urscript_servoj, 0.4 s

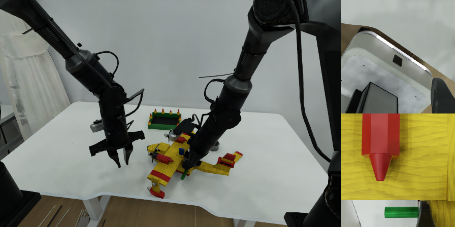R joints 34 121 -41 -67 -13 34, 245 -72 73, 13 36 -92, 94 -35 -1, 44. L joints -44 103 -40 2 31 -83, 178 124 119, -1 -1 -100, 58 -82 0, 18. Camera -175 -57 511, 85 9 -52, 11 -99 0
servoj([0.5904, 2.1188, -0.7142, -1.1702, -0.2186, 0.5912]) # right
rq_move(143) # right
servoj([-0.7691, 1.8052, -0.7047, 0.0432, 0.5438, -1.4488]) # left
rq_move(210) # left

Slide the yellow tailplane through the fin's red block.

servoj([0.5708, 2.1515, -0.7560, -1.2086, -0.2449, 0.5829]) # right
rq_move(255) # right
rq_move(209) # left
